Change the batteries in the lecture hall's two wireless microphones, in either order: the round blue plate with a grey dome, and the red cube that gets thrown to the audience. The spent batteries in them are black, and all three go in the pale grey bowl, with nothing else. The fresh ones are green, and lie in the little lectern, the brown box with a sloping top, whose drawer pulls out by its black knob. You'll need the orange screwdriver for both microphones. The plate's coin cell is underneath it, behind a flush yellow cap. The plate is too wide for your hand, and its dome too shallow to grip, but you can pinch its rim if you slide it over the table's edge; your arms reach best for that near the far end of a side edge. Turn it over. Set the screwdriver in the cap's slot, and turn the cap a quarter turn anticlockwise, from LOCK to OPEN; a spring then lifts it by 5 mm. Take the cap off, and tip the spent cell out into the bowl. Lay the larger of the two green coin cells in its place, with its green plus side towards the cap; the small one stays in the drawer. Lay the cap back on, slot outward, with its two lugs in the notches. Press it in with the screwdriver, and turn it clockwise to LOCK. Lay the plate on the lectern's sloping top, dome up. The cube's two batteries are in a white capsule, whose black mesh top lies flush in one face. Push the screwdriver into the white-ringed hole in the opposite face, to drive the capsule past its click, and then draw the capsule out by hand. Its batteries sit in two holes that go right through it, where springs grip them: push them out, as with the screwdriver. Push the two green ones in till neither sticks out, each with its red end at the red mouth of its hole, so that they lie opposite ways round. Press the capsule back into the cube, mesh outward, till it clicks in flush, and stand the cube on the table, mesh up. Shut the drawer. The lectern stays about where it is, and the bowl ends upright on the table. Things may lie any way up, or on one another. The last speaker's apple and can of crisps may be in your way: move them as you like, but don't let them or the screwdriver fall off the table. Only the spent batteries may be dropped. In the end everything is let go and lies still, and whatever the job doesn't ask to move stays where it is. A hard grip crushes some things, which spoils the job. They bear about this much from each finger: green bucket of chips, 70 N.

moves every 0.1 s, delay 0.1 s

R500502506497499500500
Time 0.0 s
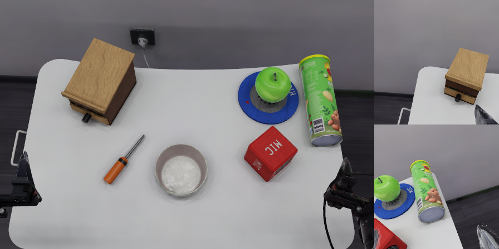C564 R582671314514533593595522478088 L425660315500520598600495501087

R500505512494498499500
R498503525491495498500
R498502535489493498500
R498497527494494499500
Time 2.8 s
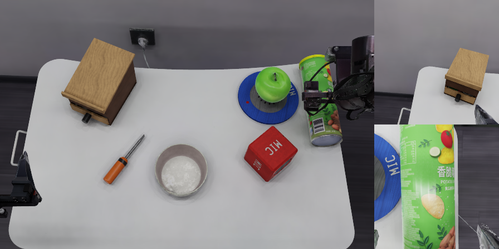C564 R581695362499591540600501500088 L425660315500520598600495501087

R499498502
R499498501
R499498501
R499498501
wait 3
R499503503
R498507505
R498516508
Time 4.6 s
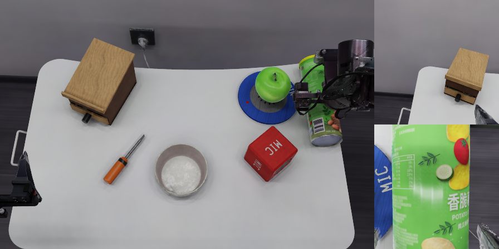C564 R579706368499592540600501502088 L425660315500520598600495501087

R500507503
R500508503
R500506502
R500503501
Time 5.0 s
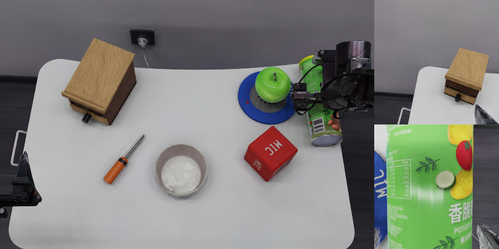C564 R579708369499592540600501502088 L425660315500520598600495501087

hold
hold
hold
R500501499500500500468
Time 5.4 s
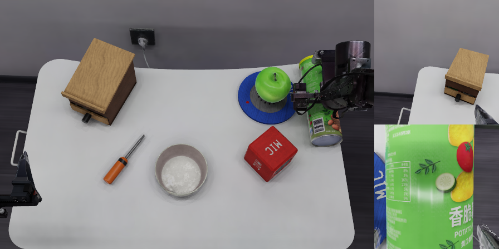C564 R579709369499591540600501502088 L425660315500520598600495501087

R500501499500500500468
R500500499500500500481
R500500499500500501490
R500501499500500501490
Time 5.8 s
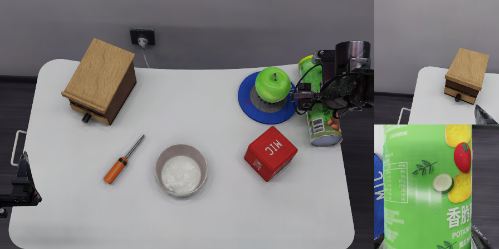C564 R579709369499591541600501502067 L425660315500520598600495501087

R500501499500500501490
hold
hold
hold
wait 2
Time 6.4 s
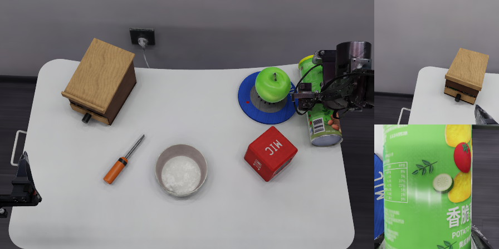C564 R579709369498591541600501502067 L425660315500520598600495501087

hold
R500494497
R500487495
R500473488499497499490
R501460486501495499490
R501454483502488499490
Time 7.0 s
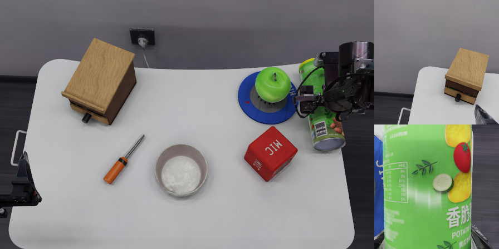C564 R579704365497592539600502504067 L425660315500520598600495501087

R502456478502483499490
R503458473501480498490
R502458473501478498490
R500458473501477499490
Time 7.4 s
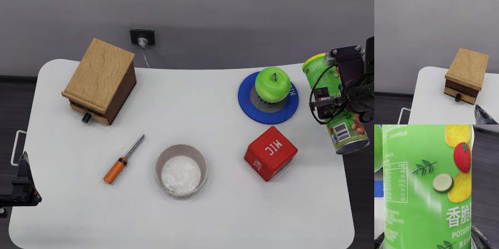C564 R580688356489592538597502524067 L425660315500520598600495501087

R500459472501477499490
R495467471501477499490
R490475471502477500490
R483488469501478500490
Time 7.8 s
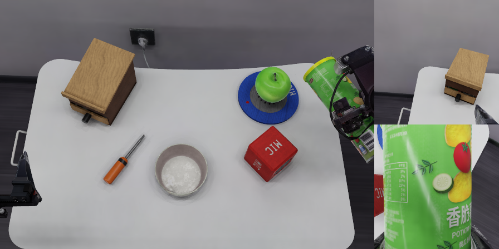C564 R580675345479592535587501549067 L425660315500520598600495501087

R478498467501479501490
R484499478501485500490
R483499480502485501490
R481499477503483501490
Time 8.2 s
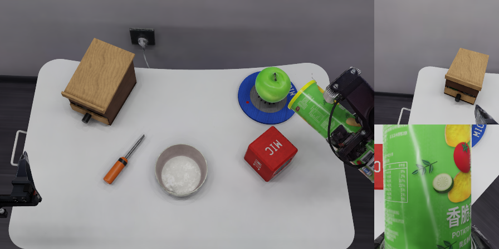C564 R574675333471592528574502568067 L425660315500520598600495501087

R483499481502486501490
R483499480502485501490
R481500475502483501490
R484499479502486502490
